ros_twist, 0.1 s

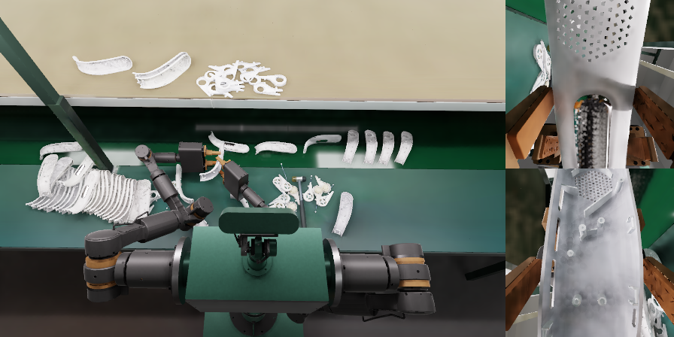R 449 150 173, 74 67 -8, -16 5 -99, 61. L 486 158 165, 5 -100 -6, 17 -5 98, 49. Camera -169 13 1187, 51 0 -86, 1 -100 1

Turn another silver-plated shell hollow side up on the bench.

right_twist: {linear: {x: 0.000, y: 0.000, z: 0.000}, angular: {x: 0.00, y: 0.00, z: 0.00}}
right_gripper: {position: 0.052}
left_twist: {linear: {x: 0.000, y: 0.000, z: 0.000}, angular: {x: 0.00, y: 0.00, z: 0.00}}
left_gripper: {position: 0.044}
